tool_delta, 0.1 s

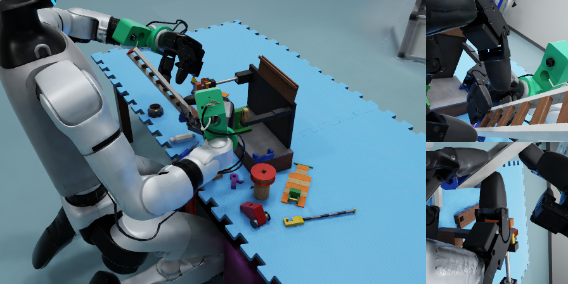R -62 485 742, -89 4 46, 43 -28 86, 8, tips 8 80 122, 5 97 116, -42 46 51. L -86 448 773, -9 63 -77, -66 55 52, 40, tips -7 -63 130, -8 -111 125, -46 -48 60. Camera 655, 0 62 79, 100 0 0

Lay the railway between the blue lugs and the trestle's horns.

R500500500500500500492t500500500m500500500 L500499514498499498507t500500500i500501500
